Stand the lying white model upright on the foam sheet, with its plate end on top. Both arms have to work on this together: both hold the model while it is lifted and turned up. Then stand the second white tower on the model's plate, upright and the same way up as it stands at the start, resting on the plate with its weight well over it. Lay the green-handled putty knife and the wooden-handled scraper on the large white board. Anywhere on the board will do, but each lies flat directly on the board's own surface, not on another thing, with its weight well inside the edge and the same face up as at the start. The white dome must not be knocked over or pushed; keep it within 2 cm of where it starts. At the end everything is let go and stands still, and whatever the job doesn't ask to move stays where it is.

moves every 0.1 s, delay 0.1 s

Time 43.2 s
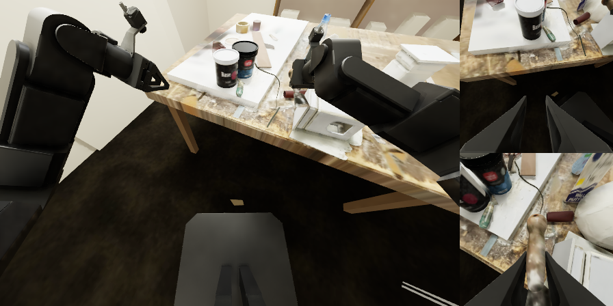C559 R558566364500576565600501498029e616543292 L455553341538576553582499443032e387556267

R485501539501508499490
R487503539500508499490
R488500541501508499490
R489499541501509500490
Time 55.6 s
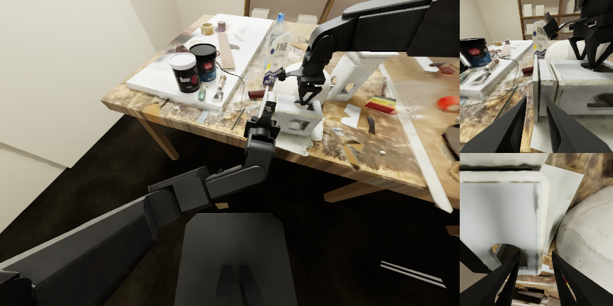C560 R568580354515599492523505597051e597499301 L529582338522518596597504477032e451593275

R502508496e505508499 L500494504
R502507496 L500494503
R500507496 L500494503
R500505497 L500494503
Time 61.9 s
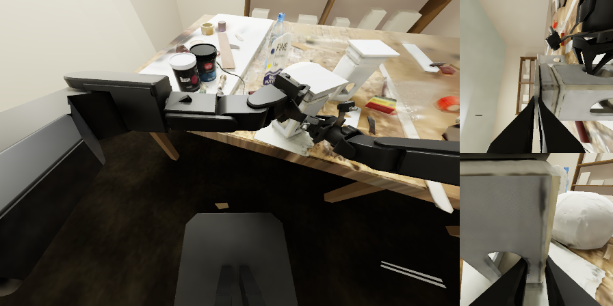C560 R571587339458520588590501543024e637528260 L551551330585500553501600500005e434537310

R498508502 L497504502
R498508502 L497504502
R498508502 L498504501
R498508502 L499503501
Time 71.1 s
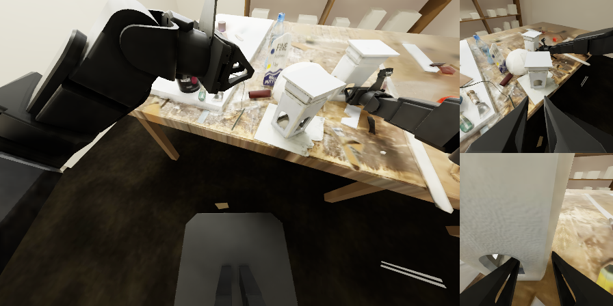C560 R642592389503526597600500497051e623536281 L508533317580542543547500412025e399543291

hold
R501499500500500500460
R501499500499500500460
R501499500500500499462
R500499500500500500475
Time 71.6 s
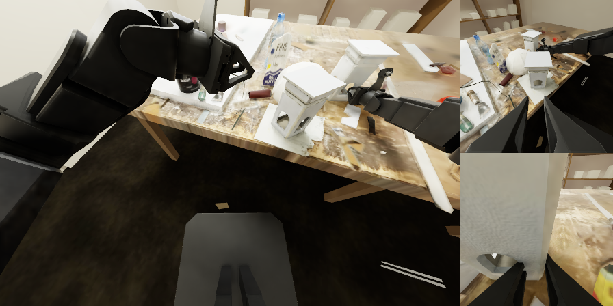C560 R642592389503526596600500497025e623536281 L508533317580542543547500412025e399543291

R499499500500500500475
R500499500500500500475
R501486499
R503473498
R500452494501498501490
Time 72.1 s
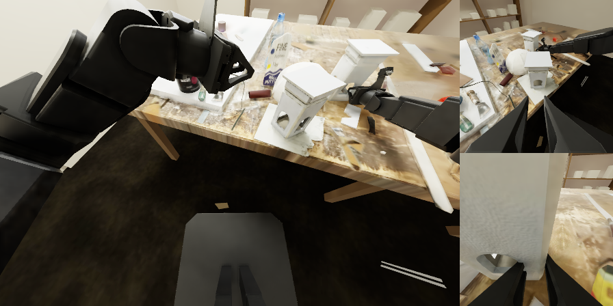C560 R642590389503528596600499497026e624534279 L508533317580542543547500412025e399543291

R497437491502496501490
R488431488503493501490
R482433487503492501490
R478436486502492501490e520479466
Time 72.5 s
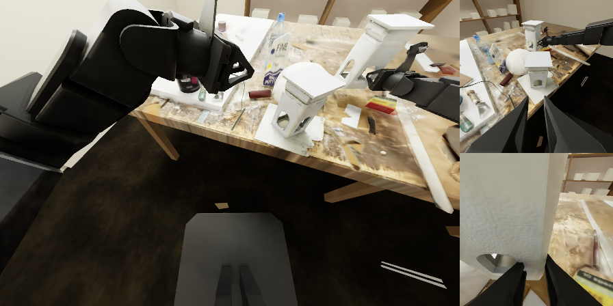C560 R644570384501529596600499499026e633524269 L508533317580542543547500412025e399543291

R479435486503492501490e517483467
R479433486504492502490
R480435484503493500490
R475444484504493500490
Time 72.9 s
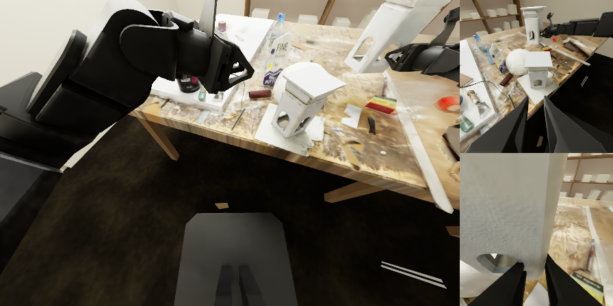C560 R639550378493530595600500507026e639517258 L508533317580542543547500412025e399543291

R471455484504492500490
R467470483502492501490
R465474482503492501490
R462478480503492501490
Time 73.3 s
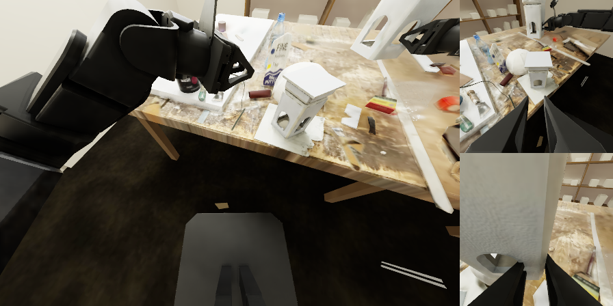C560 R631538373486529595599499515026e641513251 L508533317580542543547500412025e399543291

R460482480502493501490
R458487480502492501490
R456488481503492501490
R459490480502492501490
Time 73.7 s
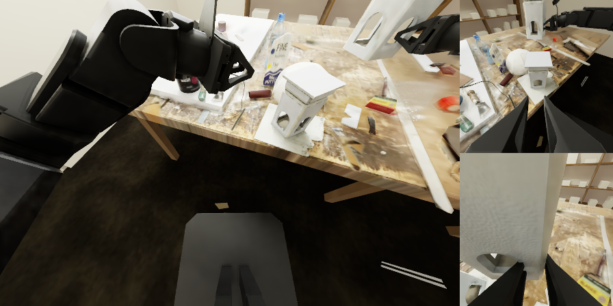C560 R619535366479529594598499522026e643512246 L508533317580542543547500412025e399543291

R459494479501492501490
R460495479501493501490e503504490
R458497479501492501490e502505492
R458500478500492501490
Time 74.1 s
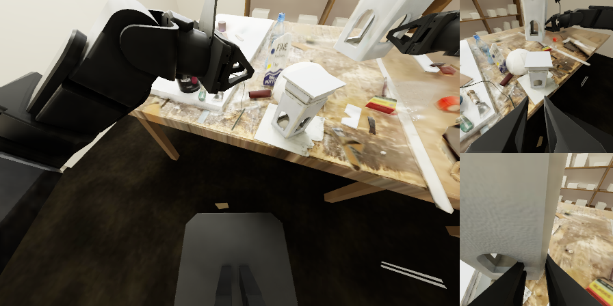C560 R606533360472527592596500529026e643512243 L508533317580542543547500412025e399543291

R460499478500493500490
R461495478502493500490
R460497477501492500490
R460498477501492500490
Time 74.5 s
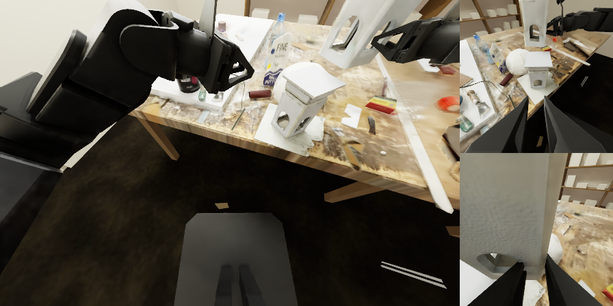C560 R593534354466527590593500536026e644513241 L508533317580542543547500412025e399543291

R461499477501493500490
R473500484500495500490
R475500485500494500490
R477500487500495500490
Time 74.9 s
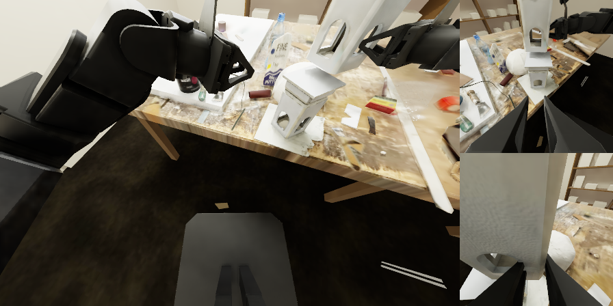C560 R582533348460526588591500541026e644513241 L508533317580542543547500412025e399543291

R475500485500495500490
R478500487500496500490
R481501489500496500490
R482501491500496500490
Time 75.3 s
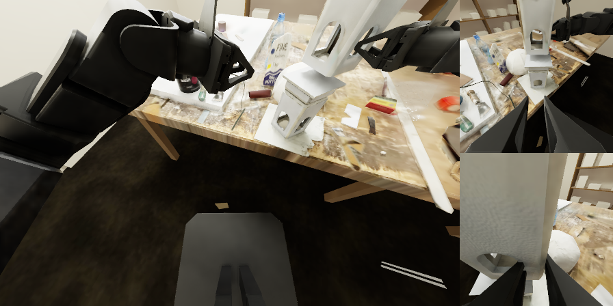C560 R578533345458526587590500543026e644513241 L508533317580542543547500412025e399543291

R482501491500496500490
R482502491500496499490
R483502491500496499490
R484501492500496500490
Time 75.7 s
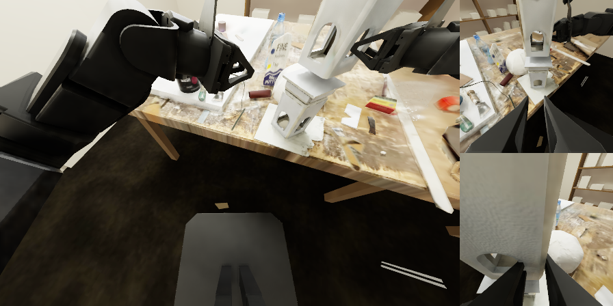C560 R574533343457527586589500545026e644513242 L508533317580542543547500412025e399543291

R484502492500496500490
R487502493
R489502494
R491502495
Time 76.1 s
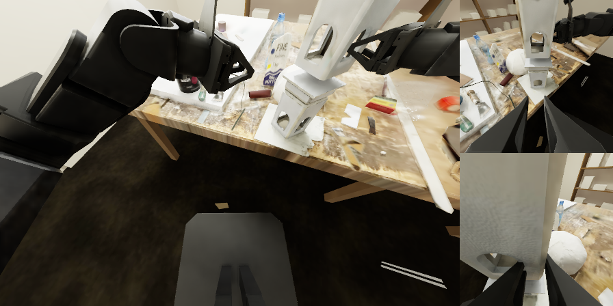C560 R572533342455526585588500547026e644513243 L508533317580542543547500412025e399543291

R492502495
R492502495
R493501496
R496500498
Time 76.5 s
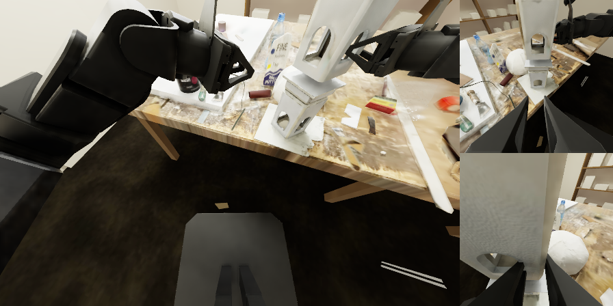C560 R571534341454527585588500548026e644513243 L508533317580542543547500412025e399543291

R498499499
hold
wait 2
R501505500
R503509500
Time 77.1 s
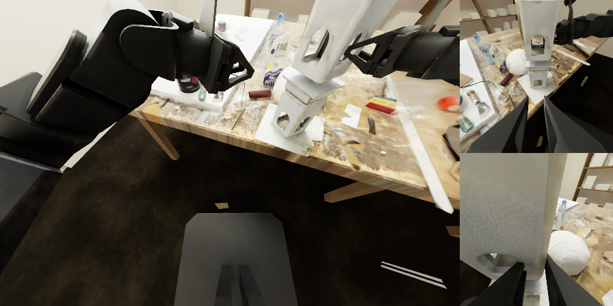C560 R570534341453526584587500548026e643514243 L508533317580542543547500412025e399543291

R504513500
R506512501499500501490
R507509502
R509509503
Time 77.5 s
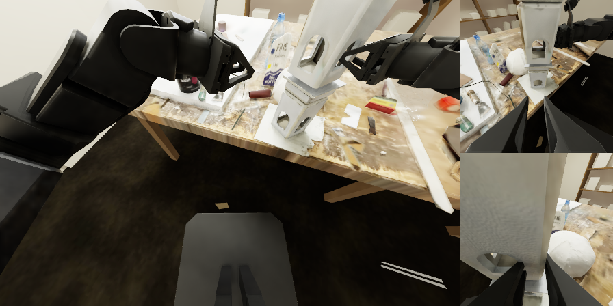C560 R568537340450525583586500551026e643514243 L508533317580542543547500412025e399543291

R511509505499503499490
R511510505499503499490
R511508505499503500490
R510505505
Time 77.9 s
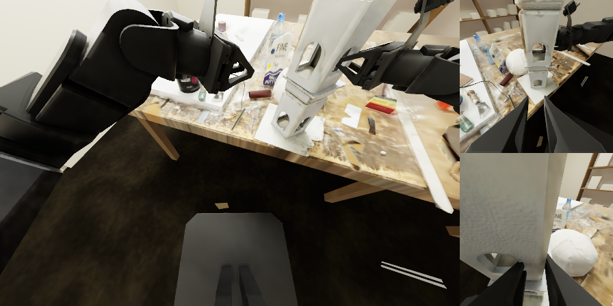C560 R568540339450525583586501552026e643515243 L508533317580542543547500412025e399543291

R510503505
R510502505
R510502505
R510502505
R508501504
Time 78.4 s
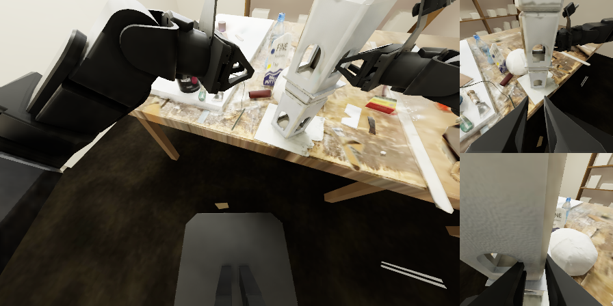C560 R569540340451525583586501551026e643515244 L508533317580542543547500412025e399543291

R505501502
R504501501
R504501501
R503501500
R503501500
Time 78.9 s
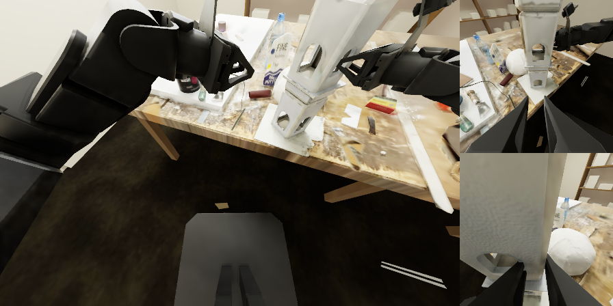C560 R570540340451525584587501550026e643515243 L508533317580542543547500412025e399543291

hold
hold
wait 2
R500500500500500500525
R500500500500500500525
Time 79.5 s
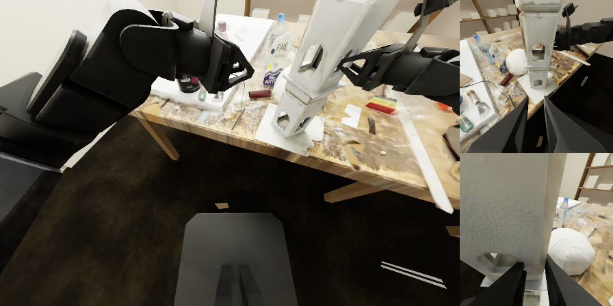C560 R570540341452525584587501550026e643515243 L508533317580542543547500412025e399543291

R500500500500500500523
R498498499500499500505
R502494490
R508491481
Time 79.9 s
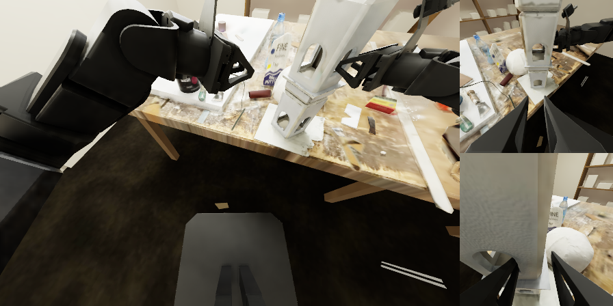C560 R571541341452526584587501549049e644514242 L508533317580542543547500412025e399543291

R512489476
R504490475
R498491479
R495492483
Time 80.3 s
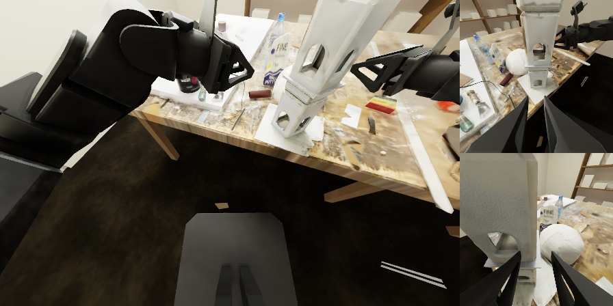C560 R578540334454527585588500547049e645511233 L508533317580542543547500412025e399543291

R494492485
R494492487
R495492488
R495492488
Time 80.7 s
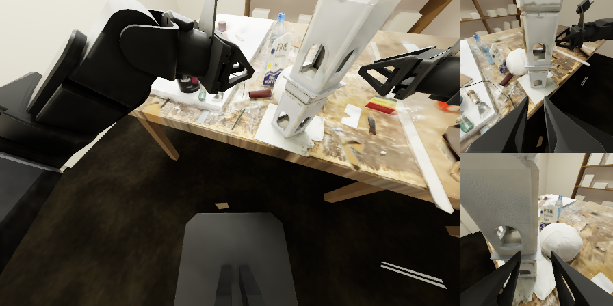C560 R580539330454527585588500548049e645509228 L508533317580542543547500412025e399543291

R494492488
R494492488
R493493490
R492493492
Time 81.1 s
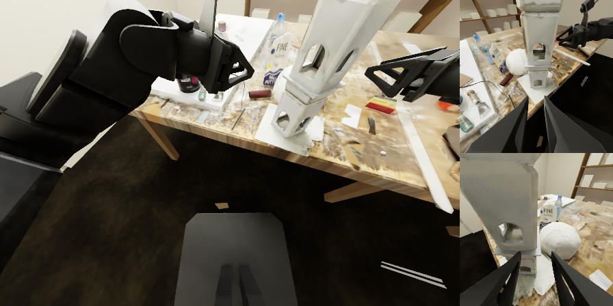C560 R581538328454527585588500548049e645508224 L508533317580542543547500412025e399543291

R490494494
R489494495
R490494495
R490494495
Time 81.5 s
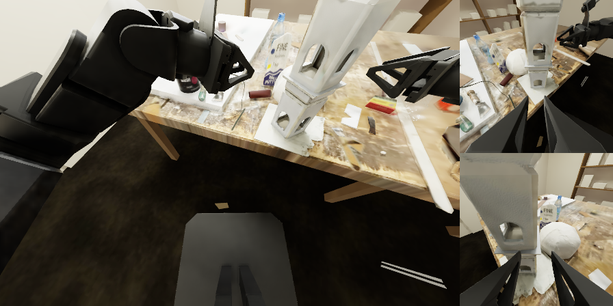C560 R581538327454527585588500548049e645508224 L508533317580542543547500412025e399543291

R493496497
R496497498
R498498499
R498498499
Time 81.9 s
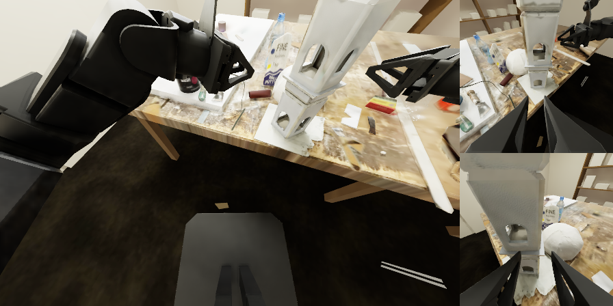C560 R580537326452526584587500549049e645508223 L508533317580542543547500412025e399543291

hold
hold
hold
hold
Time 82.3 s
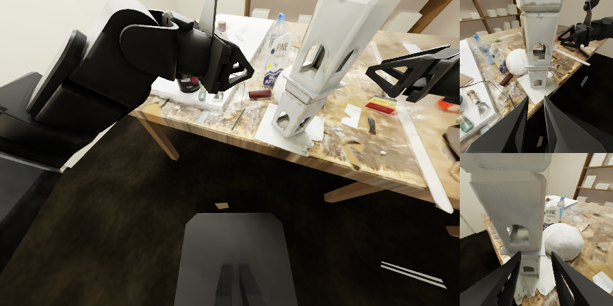C560 R579537326452526584587501550049e645508223 L508533317580542543547500412025e399543291

hold
hold
hold
hold
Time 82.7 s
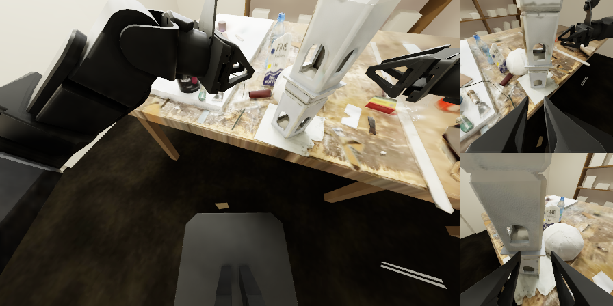C560 R579537326452526584587501550049e645508223 L508533317580542543547500412025e399543291

hold
hold
hold
hold
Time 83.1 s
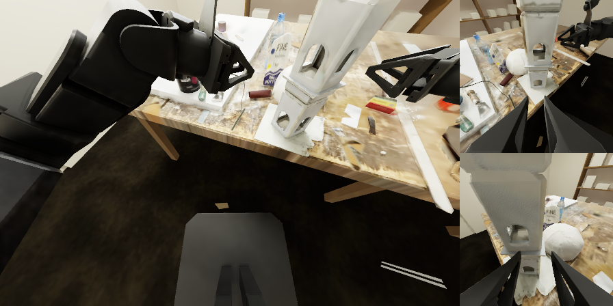C560 R579537326452526584587501550049e645508223 L508533317580542543547500412025e399543291

done
